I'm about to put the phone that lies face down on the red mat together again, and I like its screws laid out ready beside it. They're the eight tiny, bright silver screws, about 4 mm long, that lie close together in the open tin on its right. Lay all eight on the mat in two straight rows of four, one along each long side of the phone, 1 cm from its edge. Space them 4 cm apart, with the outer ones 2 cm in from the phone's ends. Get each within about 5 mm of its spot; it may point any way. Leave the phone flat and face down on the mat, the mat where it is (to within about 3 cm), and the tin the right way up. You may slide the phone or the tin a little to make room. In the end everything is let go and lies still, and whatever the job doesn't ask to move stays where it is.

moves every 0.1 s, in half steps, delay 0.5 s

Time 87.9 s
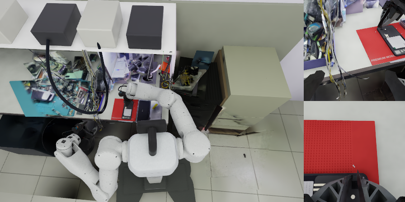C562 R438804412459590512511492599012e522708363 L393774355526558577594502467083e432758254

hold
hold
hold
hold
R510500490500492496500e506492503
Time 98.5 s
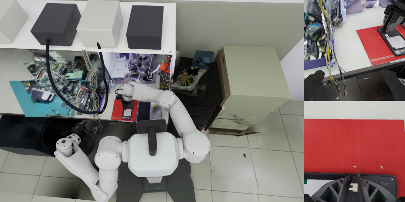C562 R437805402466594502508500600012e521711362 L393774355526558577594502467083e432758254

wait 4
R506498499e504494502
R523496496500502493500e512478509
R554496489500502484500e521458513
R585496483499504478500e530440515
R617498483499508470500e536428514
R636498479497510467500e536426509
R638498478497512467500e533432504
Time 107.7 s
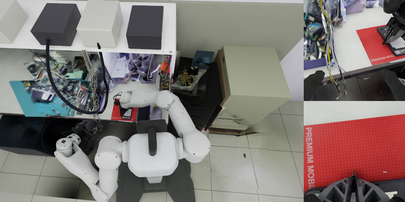C562 R433810392467594507521500598004e519708361 L393774355526558577594502467083e432758254

R501492495
R501486490
R506476499
R511470503
R511470503
R505482501
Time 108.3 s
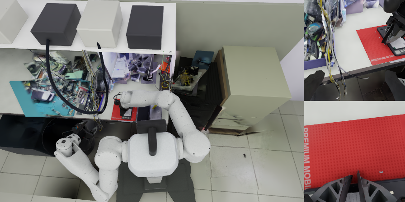C562 R433810392466594507521500598011e520707362 L393774355526558577594502467083e432758254

R502492503
R501496502
R502496503
R500496504
R500496504
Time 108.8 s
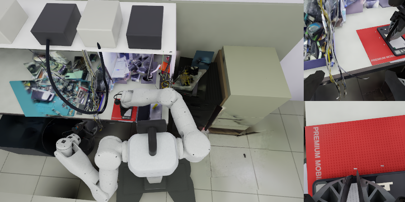C562 R435805391466594507521500598011e523704363 L393774355526558577594502467083e432758254

R499496503
hold
hold
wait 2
R547502501499496487500e509476504
R660498504493494460500e534424510
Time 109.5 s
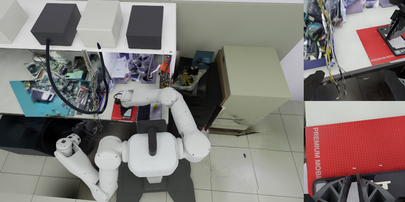C562 R435804392466594507521500598011e524701364 L393774355526558577594502467083e432758254

R754484512489500442500e555382507
R727472516494506450500e548398500
R608482507498502476500e521450497
R522496499
hold
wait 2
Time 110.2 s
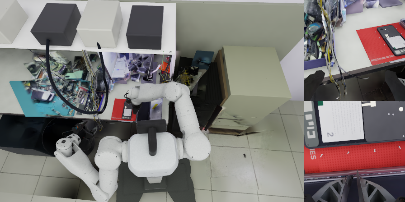C562 R475802393498600501521500598011e530689365 L393774355526558577594502467083e432758254

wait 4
R499504498
R497508499
R497510499
R497510499e478492494
R496508500e476490491
R500504504
R499506505
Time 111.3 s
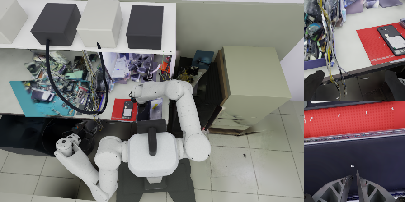C562 R477802392500600500520500598011e531684364 L393774355526558577594502467083e432758254

R497508502
R497508499
R497504499
R498506501e488496495
R498508501e488496495
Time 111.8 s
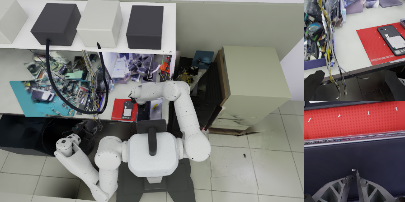C562 R477804392500600500520500598011e528684363 L393774355526558577594502467083e432758254

R501506502
R499506503
R498506501
hold
hold
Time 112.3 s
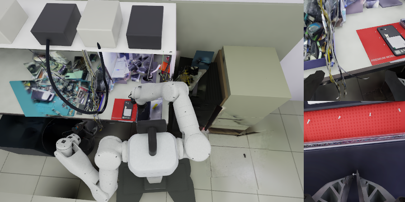C562 R476806392500600500520500598011e526685363 L393774355526558577594502467083e432758254

hold
hold
R500502500500500500495
R500502500500500500495
R501502502501500502495
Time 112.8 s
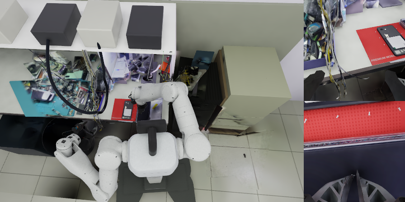C562 R476807392500600500520500598011e526686363 L393774355526558577594502467083e432758254

hold
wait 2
R501500502502500499508
R501488502
R501478502
R500468500
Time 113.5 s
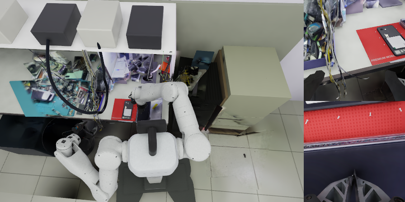C562 R476807392500600499521501598004e526685363 L393774355526558577594502467083e432758254

R499480498
R499492498
R500498496
hold
hold
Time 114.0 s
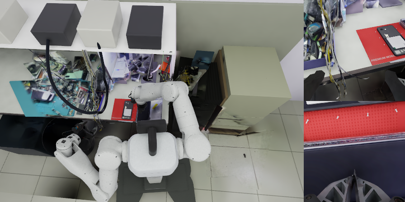C562 R476803392500600500520500598004e526684363 L393774355526558577594502467083e432758254

hold
hold
hold
hold
R445506493503494512500e488516500
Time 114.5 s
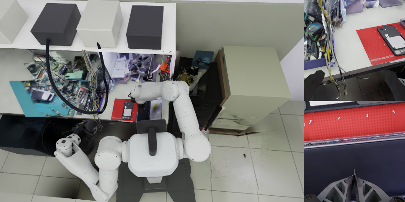C562 R476802392500600500520500598004e525685362 L393774355526558577594502467083e432758254

R324512468506482538500e464550498
R233504435506476559500e445578493
R277490431502484552500e453566490
R401492465500496523500e480530493
R480498498
R498500504
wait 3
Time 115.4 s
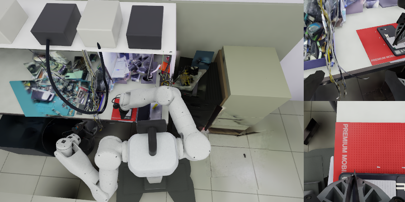C562 R433802382466594502508500600004e518694361 L393774355526558577594502467083e432758254

R500508500
R500512500
R500514500
R501514502e509526504
R501514502e513528506
R499510498
R497508499
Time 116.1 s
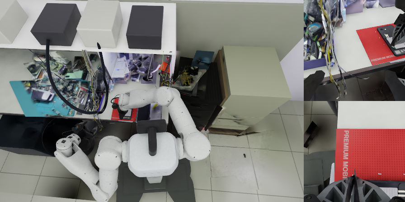C562 R432803382466594503508500600004e518696361 L393774355526558577594502467083e432758254

R499508503
R500510500
R502510499e511522503
R500510500e512524505
R497506499
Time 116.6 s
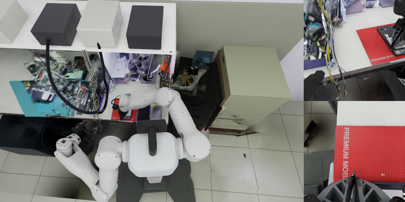C562 R432806382466594503508500600004e519700362 L393774355526558577594502467083e432758254

R500506500
R501508502
R501508502
R501508502e507518500
R500510500e508520502
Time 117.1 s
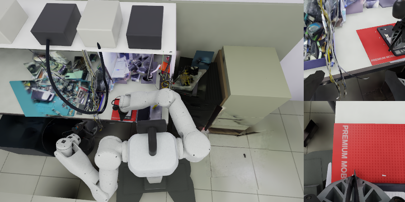C562 R432808382466594503508500600004e520704362 L393774355526558577594502467083e432758254

R499506498
hold
hold
hold
hold
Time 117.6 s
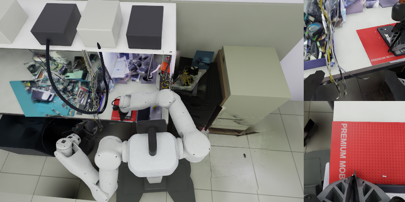C562 R432810382466594503508500600004e520706362 L393774355526558577594502467083e432758254

R502500499500500500514
R502500499500500500508
R501492497
R502484496
R507476500
R511472503
R510474501
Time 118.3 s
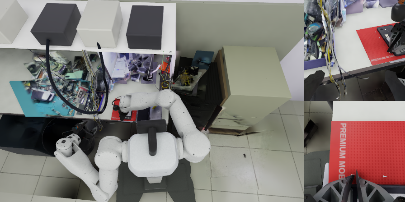C562 R432810383466594503508500600014e521706362 L393774355526558577594502467083e432758254

R505484501
R503494501
hold
hold
hold
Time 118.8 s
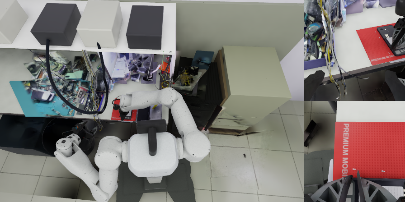C562 R434805382466594502508500600012e523704363 L393774355526558577594502467083e432758254

R508492507503498501500e504484502
R530474520503496501500e515450505
R562456538505496501500e525410504
R589440554507498500500e535382496
R604434555506502499500e538378485
R595436551505506501500e534394478
R567454535503504501500e523430480
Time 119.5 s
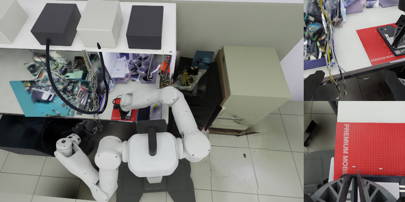C562 R436802382465594502506500600012e526696363 L393774355526558577594502467083e432758254

R532480516e508470491
R508496502
hold
hold
hold
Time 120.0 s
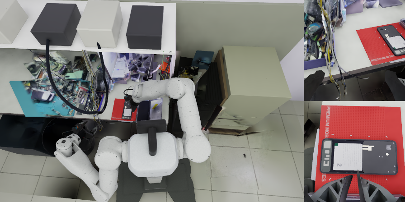C562 R457787394463593506509497600012e532675362 L393774355526558577594502467083e432758254

hold
hold
hold
hold
hold
